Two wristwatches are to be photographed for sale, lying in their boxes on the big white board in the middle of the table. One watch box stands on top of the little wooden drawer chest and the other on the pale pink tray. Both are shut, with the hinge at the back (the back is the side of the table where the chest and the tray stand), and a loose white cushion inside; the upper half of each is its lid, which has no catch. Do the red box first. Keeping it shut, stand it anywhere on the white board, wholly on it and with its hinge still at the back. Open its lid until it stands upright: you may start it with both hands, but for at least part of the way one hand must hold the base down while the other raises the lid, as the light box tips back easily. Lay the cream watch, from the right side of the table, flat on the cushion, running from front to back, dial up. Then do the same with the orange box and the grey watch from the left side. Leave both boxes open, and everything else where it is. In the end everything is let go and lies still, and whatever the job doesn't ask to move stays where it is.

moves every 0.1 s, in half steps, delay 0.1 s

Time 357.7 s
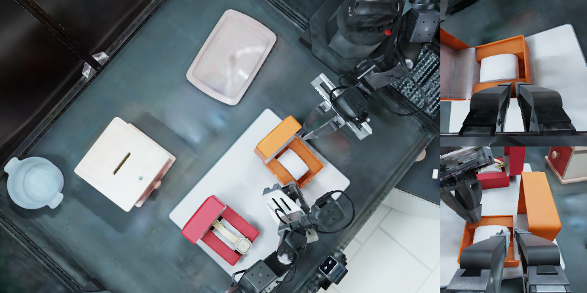C585 R539680270434551445564500423000 L539699245533570563438466570003

L487514497
L487512497
L487514497
L487512497
R507498505 L493496488498504507500
R515496506 L496480477499508508500
R525494505 L501454455502516512500
R531490503 L506432435504524515500
R537486498498494501500 L482436403500536526510
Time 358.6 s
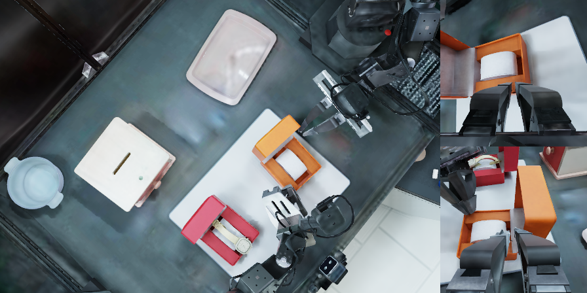C585 R540681273433552448562501421000 L538697242531573561444462574003

R542484494498494501500 L450454383495540535510
R549478488497494500500 L427476371490544542516
R554474484497494500500 L417486369487546544511
R557468478494494499500 L414492368485550541517
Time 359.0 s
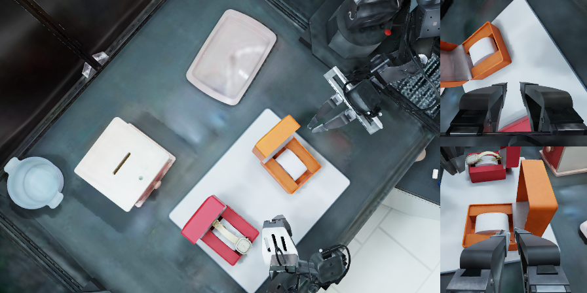C585 R545680274432552449561502421000 L529690223528581551476454586019

R559466477494494499500 L413496367484552540512
R563462476494494499500 L414500368482554538515
R569462477497494500500 L415504366481558537510
R575460474497492500500 L413510367477562535506
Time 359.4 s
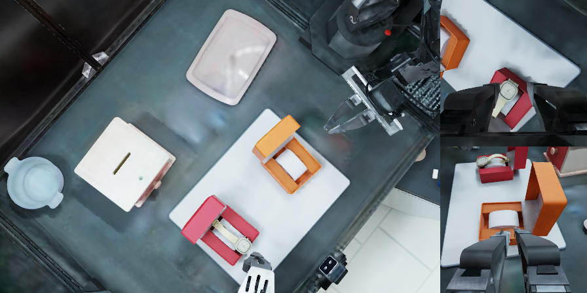C585 R553676273432552448561502421000 L514689201520592535518462591038

R576458473496492498500 L412516365474566535500
R572462477496494498500 L410520369471568534500
R567464481496494498500 L410524369470570533500
R560470484496494498500 L420538385472558529500
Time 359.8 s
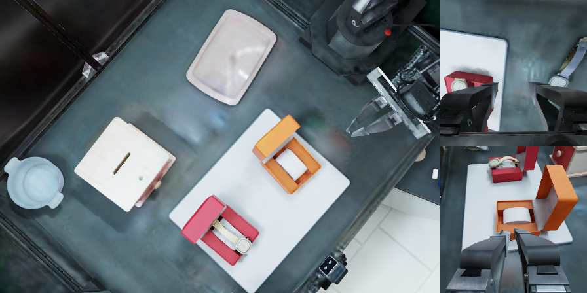C585 R563671271432552448562503421000 L500691179510598514561483578042

R557472487496494498500 L430550400474548525500
R554474489496494498500 L456556438484528516500
R554474489496494498500 L477554469492512509500
R541480490496494498500 L490538488497502505500
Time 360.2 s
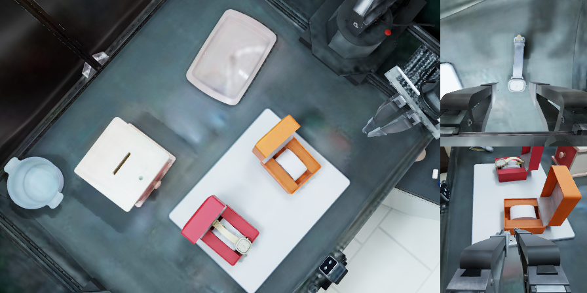C585 R569668271431551448562504422000 L491698165501600501580499561042

R529484489495494497500 L492522494
R521486488495496497500 L492514496
R520486486495494497500 L492510496
R519488489495494497500 L492510496
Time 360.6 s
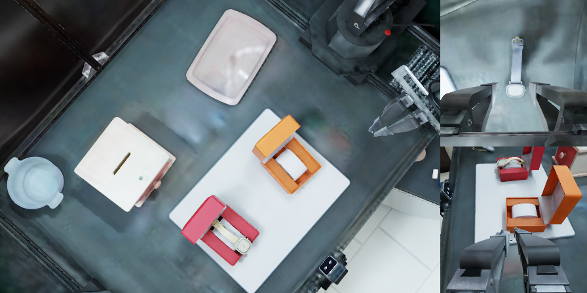C585 R571668271431551448562504422000 L491700165500600500580500560042

R519488489495494497500 L492510494
R517490489495494497500 L493508495
R511492491496496498500 L497504497
R505494496
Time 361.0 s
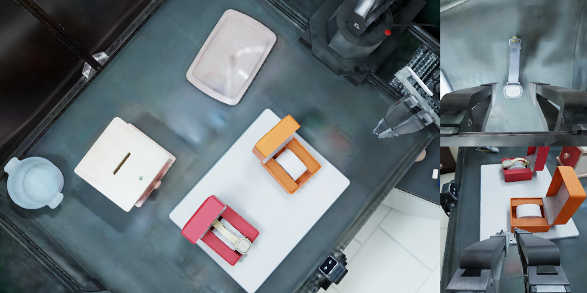C585 R573667270433551447563503423000 L490701165499600500580501561042

hold
hold
hold
hold
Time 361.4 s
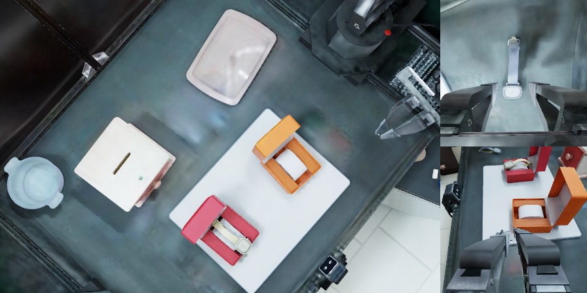C585 R574666269433551445564501423000 L490701164498600499580502560042

L500506500
L503514500499502498500
L504524499
L504530499
L503528500
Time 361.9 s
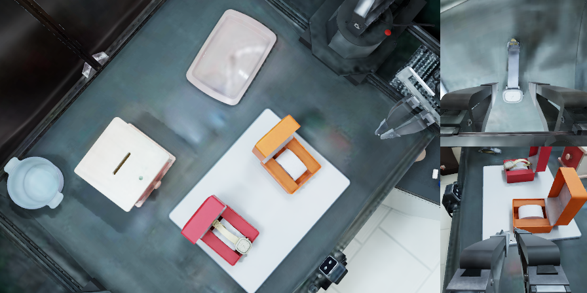C585 R574666269433551445564501423000 L490704164499600499581501559042

L501524502
L501514502
L501508502
hold
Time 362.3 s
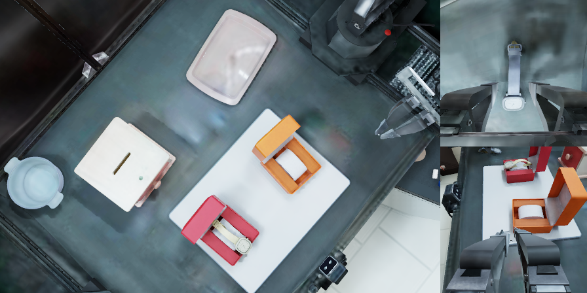C585 R574666269433551445564501423000 L490708164499600499581501559042

hold
L498500501502498499465
L498500501502498499465
L501500502499498498477
